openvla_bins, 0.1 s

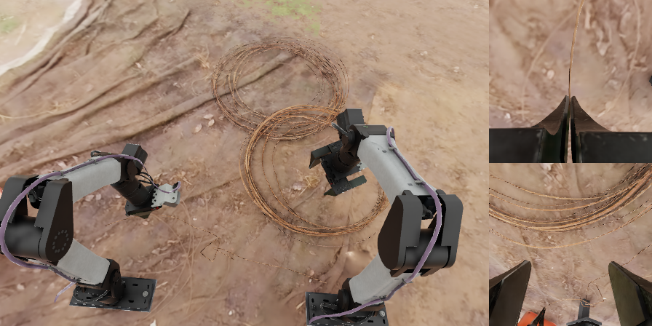R 228 46 839, -4 36 93, 39 86 -32, 87. L -303 160 867, 26 61 75, 6 77 -64, 2. Camera 1157, 3 -55 -84

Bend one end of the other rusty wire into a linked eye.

128 128 128 128 128 128 255 123 127 134 128 129 131 0
